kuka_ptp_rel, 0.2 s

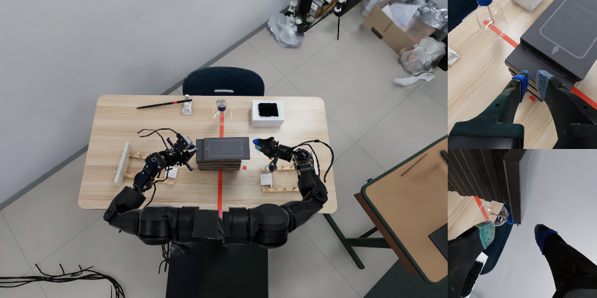R joints 36 49 -58 49 -36 -32 63, 342 -152 194, 38 90 -23, 0 25 97, 49. L joints -13 -49 29 101 -47 -24 32, 318 98 200, 50 -63 -60, -78 -63 1, 10. Camera -37 -37 1210, 33 1 -94, 1 -100 -1

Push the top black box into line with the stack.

R: PTP_REL {A1 -1.69, A2 4.76, A3 1.08, A4 9.46, A5 2.75, A6 7.72, A7 -4.48}
R: GRIP(48.7)
L: PTP_REL {A1 -3.63, A2 -1.43, A3 -1.02, A4 -2.41, A5 -3.75, A6 -2.87, A7 2.77}
L: GRIP(52.6)
